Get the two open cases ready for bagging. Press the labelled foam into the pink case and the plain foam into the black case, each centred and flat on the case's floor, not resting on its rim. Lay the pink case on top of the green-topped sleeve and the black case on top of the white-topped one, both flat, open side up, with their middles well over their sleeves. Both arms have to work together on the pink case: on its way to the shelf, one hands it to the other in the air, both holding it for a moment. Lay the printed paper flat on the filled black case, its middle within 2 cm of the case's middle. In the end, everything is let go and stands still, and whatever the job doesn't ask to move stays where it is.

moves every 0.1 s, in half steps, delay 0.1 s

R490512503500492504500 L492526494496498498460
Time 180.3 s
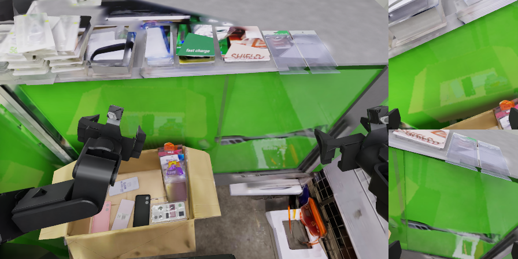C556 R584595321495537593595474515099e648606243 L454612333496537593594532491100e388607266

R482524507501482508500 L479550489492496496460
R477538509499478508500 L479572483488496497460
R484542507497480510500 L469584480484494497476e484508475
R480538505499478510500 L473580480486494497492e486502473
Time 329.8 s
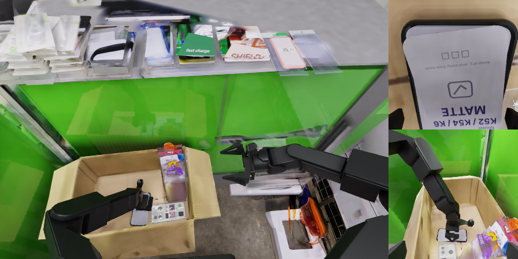C556 R527662327402521499499502600089e625609292 L440779320499600495600501496093e408670289

R500496504
R500496504
R500496504
R498496504
R500496504
R500496504
R498496504
R500496504
R500496502
R498496504
R498496504
R500496502 L500482506
R500496502 L499464510502500500500
R500496504 L503446512
R500496504 L497432516
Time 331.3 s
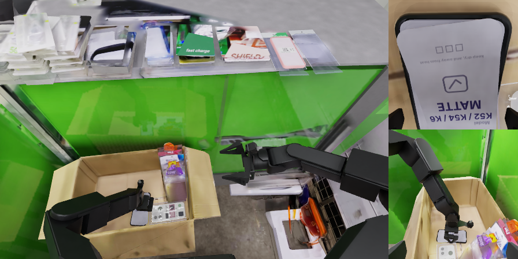C556 R527662327402521499499502600089e625609292 L442776319500600494600500495093e407669289

R500496504 L492448507
R500496504 L499472492500500498500
R500496504 L505488488
R500496504 L502498494
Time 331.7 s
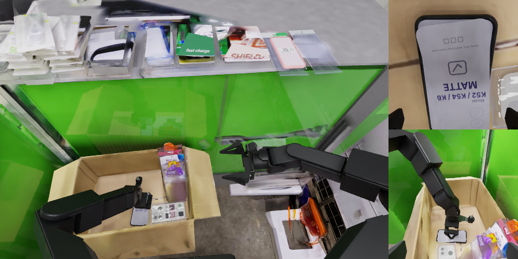C556 R527662327402521499499502600089e625609292 L441770320500600495600500496093e404665288

R498496502 L498506498
L498510500
L500512502
L498516498
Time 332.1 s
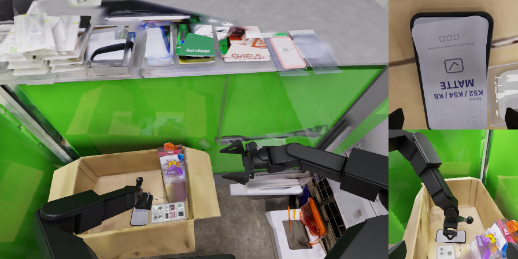C556 R527662327402521499499501600089e625609292 L441770320500600495600500495093e404665288

L494512502
L498506504
L500502504
L502502504
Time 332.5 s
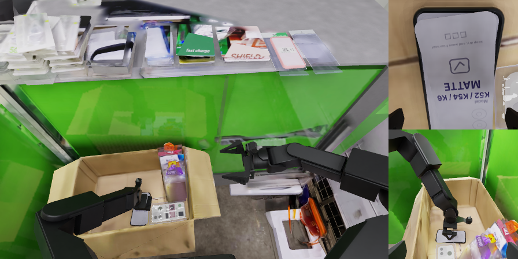C556 R527662327402521499499501600089e625609292 L440772319500600495600500496093e404666287

L502502504
L502502504
L502502504
L502502504
L504502504
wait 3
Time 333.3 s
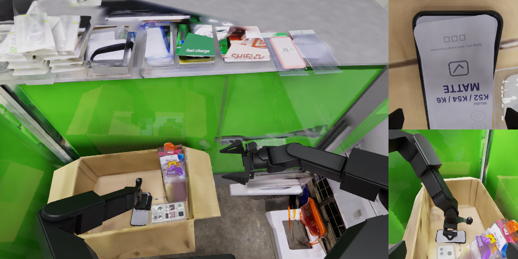C556 R527662327402521499499501600089e625609292 L440772319500600495600500496093e405666288

hold
L500510500
L502520502
L500518500
L500514502
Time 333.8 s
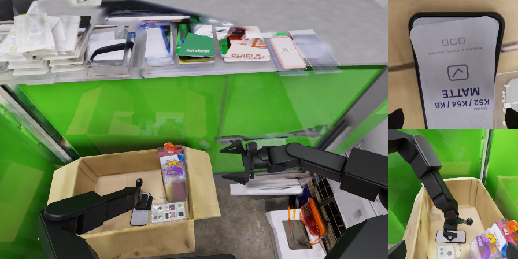C556 R527662327402521499499501600089e625609292 L440774319500600495600500496093e405667288

L498512504
L498514502
L500516498
L500514500
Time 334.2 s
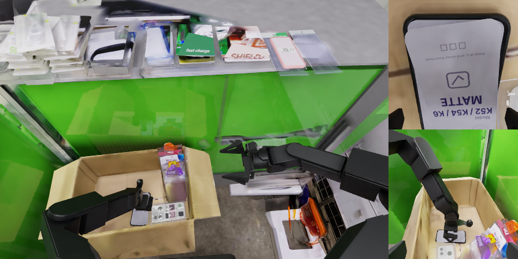C556 R527662327402521499499501600089e625609292 L440777320500600495600500496093e407669288

L500514502
L500508502
L498502502
L498500504
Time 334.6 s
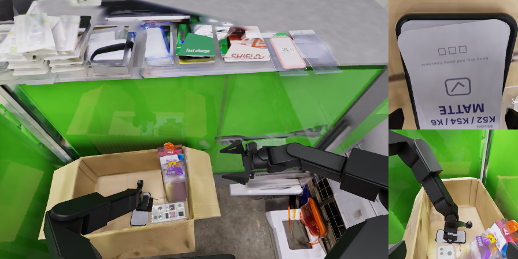C556 R527662327402521499499501600089e625609292 L440779319500600494600500496093e408671289

hold
hold
hold
hold
